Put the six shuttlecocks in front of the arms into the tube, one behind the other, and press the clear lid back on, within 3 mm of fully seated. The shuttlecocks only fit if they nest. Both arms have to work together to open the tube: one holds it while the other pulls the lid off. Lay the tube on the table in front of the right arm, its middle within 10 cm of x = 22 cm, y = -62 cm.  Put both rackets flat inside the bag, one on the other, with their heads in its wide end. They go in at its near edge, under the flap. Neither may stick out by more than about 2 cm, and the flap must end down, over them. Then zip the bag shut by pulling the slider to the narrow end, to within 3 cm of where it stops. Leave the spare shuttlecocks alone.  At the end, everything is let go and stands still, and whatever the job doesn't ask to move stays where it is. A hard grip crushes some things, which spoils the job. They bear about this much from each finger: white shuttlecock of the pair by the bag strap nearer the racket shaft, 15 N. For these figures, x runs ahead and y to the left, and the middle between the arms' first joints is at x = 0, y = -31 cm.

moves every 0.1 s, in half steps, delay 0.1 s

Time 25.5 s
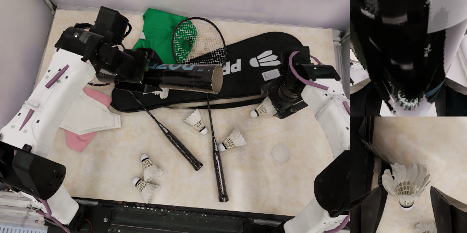C575 R583682311527595513543500410068 L490648322550586511518477596062

R500520496
R499518494498500500495
R499518492496500500495
R499518490496500500495
R499518490496500500495
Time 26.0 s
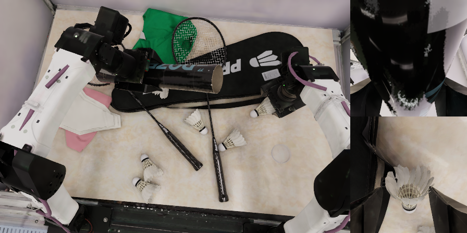C575 R583683312527595514543501410063 L490648322550586511518477596062

R499516490496500500495
R499510494498500500495
R500504498500500502495
R500500500500500500495
R500498500500500500495
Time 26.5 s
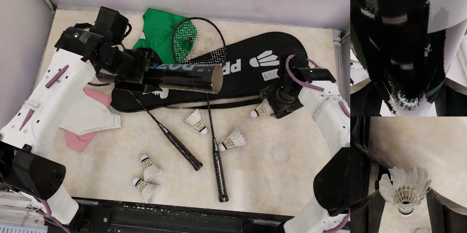C575 R583686310527595512543500410055 L490648322550586511518477596062

R500496502500500502495
R500496502500500502495
R500496502500500500495
R500496500500500500495
R500496500500500500495
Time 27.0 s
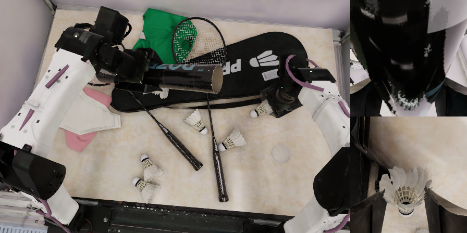C575 R583686310527595512543500410049 L490648322550586511518477596062

R500496502500500500508
hold
hold
hold
hold
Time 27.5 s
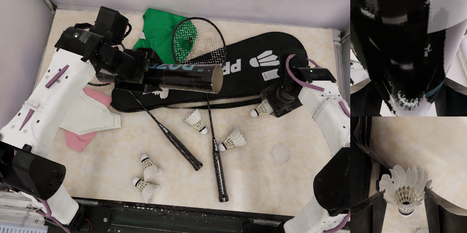C575 R583685311527595513543500410049 L490648322550586511518477596062

hold
hold
hold
hold
R500482498
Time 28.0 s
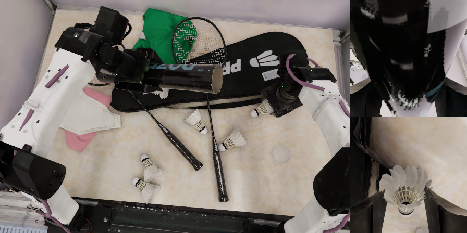C575 R583685310527595512543499410049 L490648322550586511518477596062

R500462498
R498418498504500500500
R496384496
R485356487520498494500
R472336479533496487500
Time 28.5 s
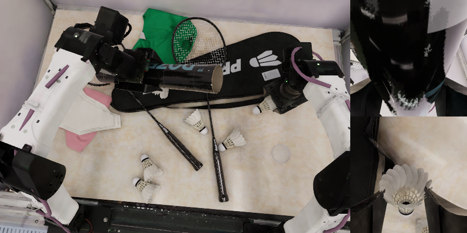C575 R583677312527595513543500410049 L490648322550586511518477596062

R454332464554492479500
R444336463571492471500
R443352467586496471500
R444354487596502474500
R446352503605510486500
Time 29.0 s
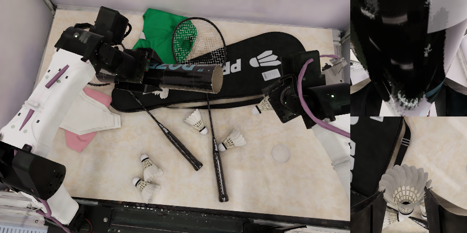C575 R572652304533585540551519416049 L490648322550586511518477596062

R446344507610516493500
R446340505611520507500
R448334501612524517500
R456342500603526526500
R464352500594526533500
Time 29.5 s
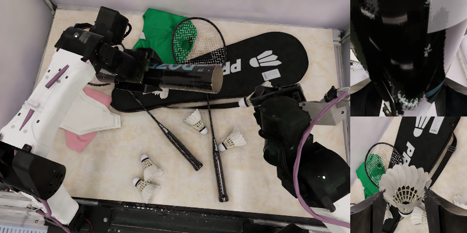C575 R556627299535545582554562443049 L490648322550586511518477596062

R480378500575524531500
R490402499559522528500
R502430498542518520500
R508452497528514515500
R512472497519510510500
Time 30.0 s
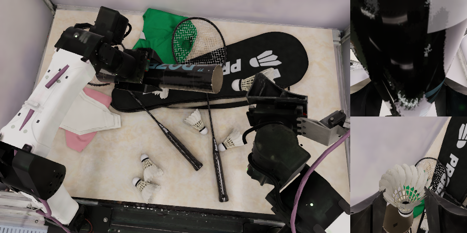C575 R549610299538518590541585466049 L490648322550586511518477596062

R512480497513506507500
R510486495511504505500
R510488495509502505500
R508488495506502503500
R504490498
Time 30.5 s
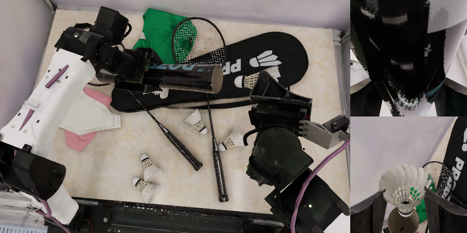C575 R550608299541515590537588469049 L490648322550586511518477596062

R502494500
hold
R500504500
R500504500
R498506500
R500504500
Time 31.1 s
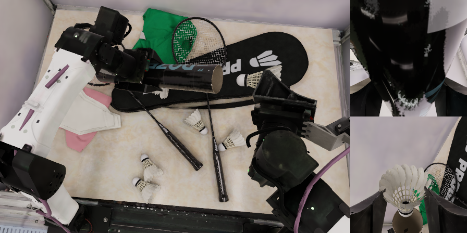C575 R550607299541513590536589471049 L490648322550586511518477596062

R498504500
R498504500
R498504500
R500504500
R486512503
R473518509
R453528515
R440536520
R436534522
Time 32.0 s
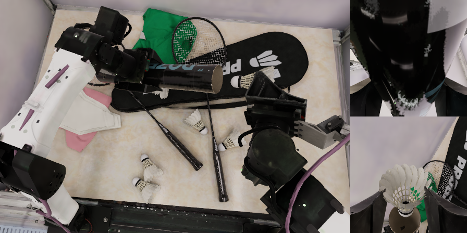C575 R546610300540514591539587469049 L490648322550586511518477596062

R438524522507504507500
R442512522509506511500
R442506524511508513500
R448498521511508513500
R456496518509506513500
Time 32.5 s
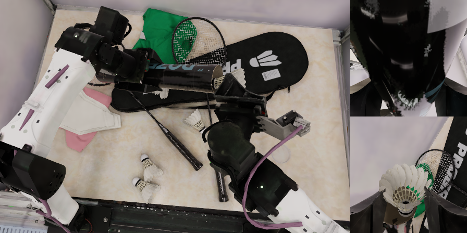C575 R534620303539516591542585467049 L490648322549586512518477596062

R475488513509506513500
R489482507509506511500
R496480504509506509521
R496480504509504509521
R494480505507504509516
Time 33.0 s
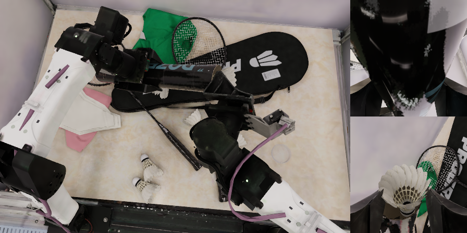C575 R530621305540515590540586468053 L490648322549586512518477596062

R494484505507504507500
R496486504505504506500
R498494502
hold
hold
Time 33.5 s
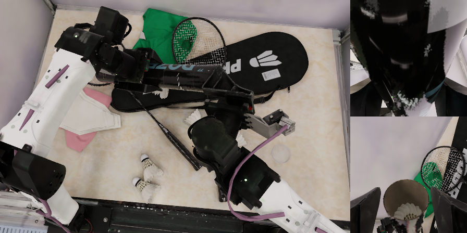C575 R530619305541514590536588470069 L490648322549586512518477596062

hold
hold
hold
hold
hold
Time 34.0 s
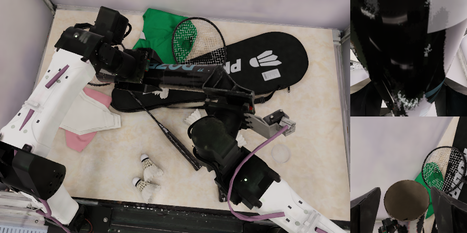C575 R530618305542513590535589470069 L490648322550586511518477596062

hold
hold
R516494494 L485496510504500498490
R533484489 L472494519508500497490
R564480478494496497500 L436488541518500494490
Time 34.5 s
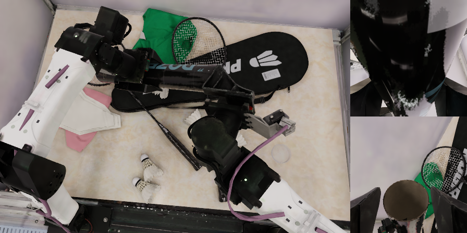C575 R530618305542514590536588470069 L490648322550586511518477596062

R591474467487494495500 L407482559525500491490
R592516459467486487500 L396480567531502491490
R576562456446480479500 L400478562531504491490
R546624455419472474500 L430480543527508493490
R530658453403468473500 L455482531522510494490
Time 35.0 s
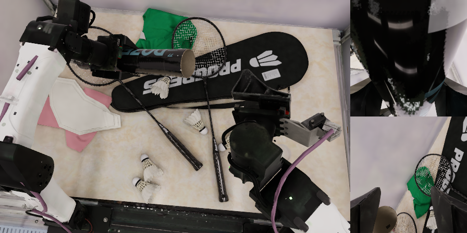C575 R543615300539522589540584462069 L472646333553581524513465593062

R527662447396472484500 L482486518516510496490
R528662439393478491500 L495488513512508497490
R528658433392486501500 L499494510508506497490
R527652429390492507500 L499498508506504499490
R527644427393498515500 L499498510506504499490
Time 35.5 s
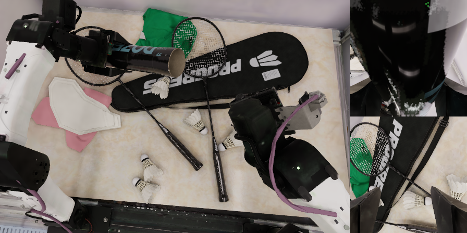C575 R549640294534566567553546429069 L469644335555579527515459590062

R527634425395504520500 L497500510
R519624430414506521500 L497500510
R512616439430504519500 L497504508
R501592452455500514500 L497506506
R500576464471500511500 L498508504
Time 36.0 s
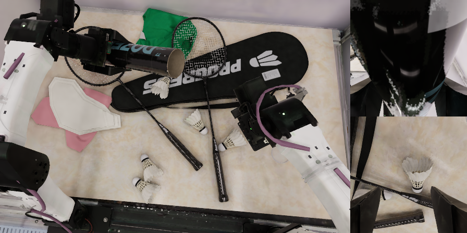C575 R554664286530593523547507412069 L468642336556578528516456588062

R501550474483498508500 L500508502
R501528488493500507500 L500506500
R503516494497500506500
R505514491496500504500
R507512489494500503500
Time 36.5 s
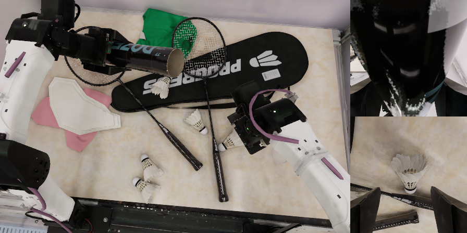C575 R553670283527595516547502412069 L468643336556578528516456588062

R507510489494500503500
R507508491
R505506493
R502502496
hold
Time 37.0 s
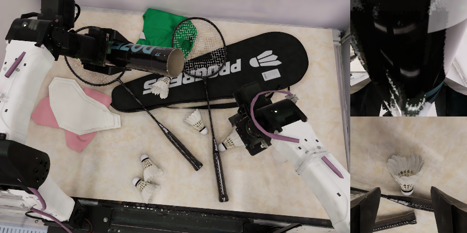C575 R554672282526596514547500412069 L468643336556578528516456588062

hold
hold
R498512500
R498526500
R496550500502496500500
R494566503
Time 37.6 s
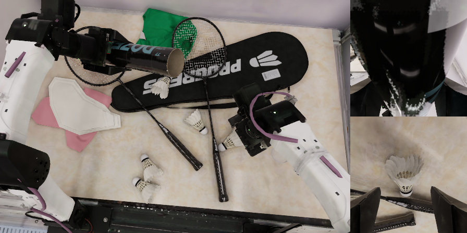C575 R554674281526596513547499412069 L468643336556578528516456588062

R493562507
R493552511502496500500
R491538515
R493528513
R495520509
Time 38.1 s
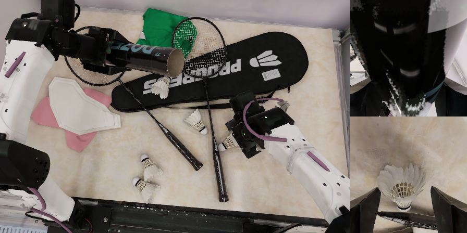C575 R554683281526596514549500413069 L468643336556578528516456588062

R496514504
R498510502500500500495
R498508500500500500495
R500508498498500498495
R498506498498500498495
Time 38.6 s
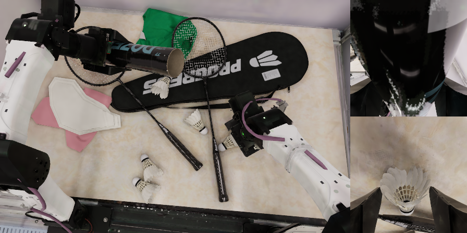C575 R554685282525596515549501413065 L468643336556578528516456588062

R498504500498500500495
R498502500500500500495
R498498502502500500495
R498496502502500500495
R498498500502500500495
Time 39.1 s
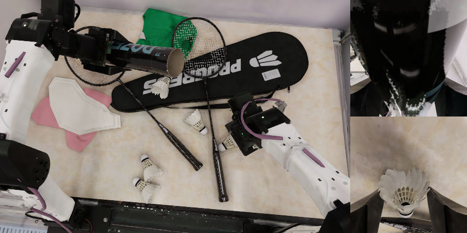C575 R554686282526596514549500413057 L468643336556578528516456588062

R498498500500498500495
R498496500500498500495
R500498500500498500495
R498498500502500500495
R498498500500500500495
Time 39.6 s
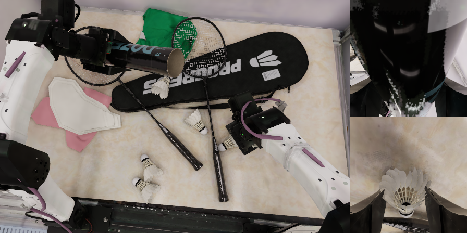C575 R554686282526596514549500413051 L468643336556578528516457589062

R498498500500500500495
R500498500500500500508
hold
hold
hold
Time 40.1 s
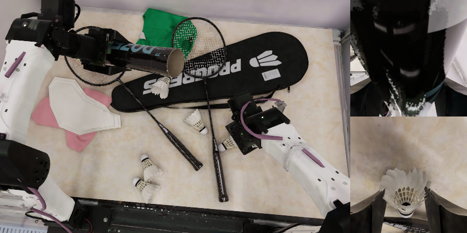C575 R553686282526596514549500413050 L468643336556578528516457589062

R511488507 L515504490496498500490
R521476514 L530508481492498503490
R523432514 L564514457482498506490
R521392512 L592520439477498510490
R517358508514500499500 L607520427473500513490
R514342503526498495500 L599516426473498513490
R512346501547496489500 L567508445479494512490
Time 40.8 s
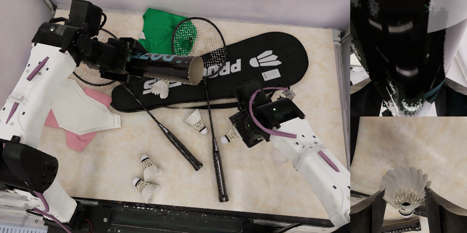C575 R554672287524595520550506413050 L483647328555582517519468593062

R511354509565496482500 L540506460483490512490
R504362520578498480500 L516504478491490509490
R503366534591504483500 L503500490497492508490
R505366548597514488500 L497498494501494508490
R504360560602520496500 L497498494501496506490
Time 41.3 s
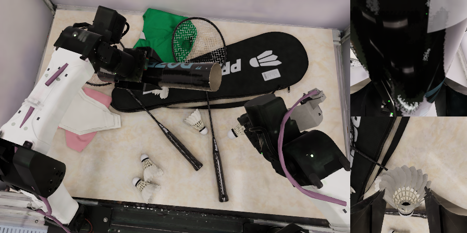C575 R552645286526578557557535425050 L490649323552585511517477596062

R500348564605528506500 L497496494501498506490
R501338566608534513500 L499496492
R502344560600536520500 L499496492
R503350554591536525500 L501494494
R506374542573532523500 L500492496
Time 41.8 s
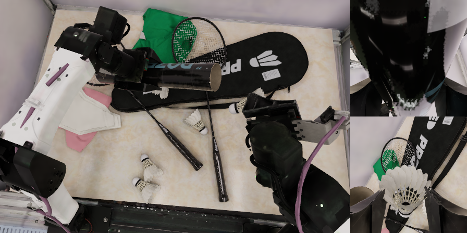C575 R550625293531542586551569448050 L490649322550586511516478596062

R509396531558526518500 L500490498
R510430517539518512500 L498492498
R511458511525514508500 L500494500
R509474505517508504500
R506484503510506503500
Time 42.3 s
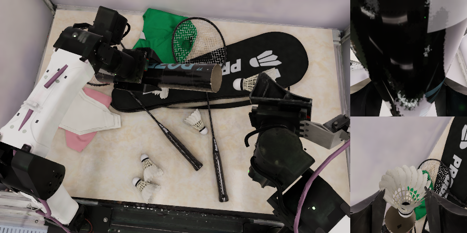C575 R550609299539517591538587468050 L490648322550586512517477596062

R504490502508504503500
R504492500506504501500
R504494500
R502496500
R502496500
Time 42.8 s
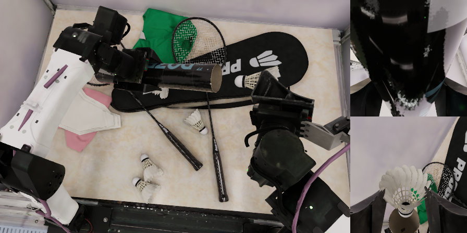C575 R550608299541514590537588470050 L490648322550586512517477596062

hold
hold
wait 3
R486510505
R473516509
R453526515
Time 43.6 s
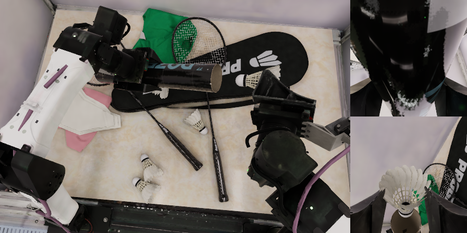C575 R550607299541513590536588471050 L490648322550586512517477596062

R440536522
R436538526
R438530526503502506500
R440520524505504510500
R440512524507504511500
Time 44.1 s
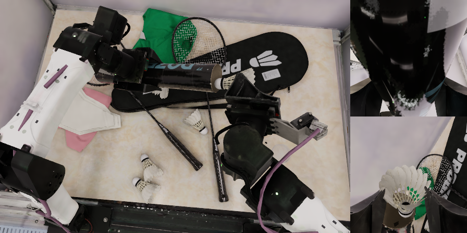C575 R539616302540515591541585468050 L490648322550586512517477596062

R446504523507504511500
R456502520507504509500
R473494515507504509500
R485488512507504509500
R493486509507504507520
